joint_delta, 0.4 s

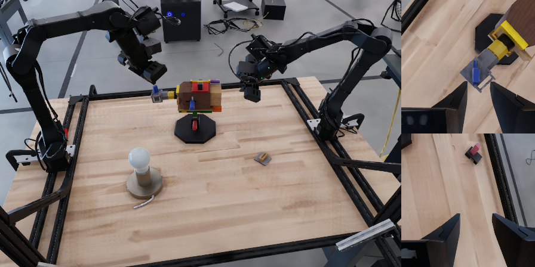R joints -37 79 44 -18 8 -32, 231 -205 108, 48 39 -78, 88 -23 42, 33. L joints 24 92 92 -70 -1 -13, 142 140 224, 16 -30 -94, -81 -58 5, 23. Camera -659 95 726, 72 -11 -69, -15 -99 0

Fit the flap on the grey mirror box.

R494550516546493582498 L500500500500500500501
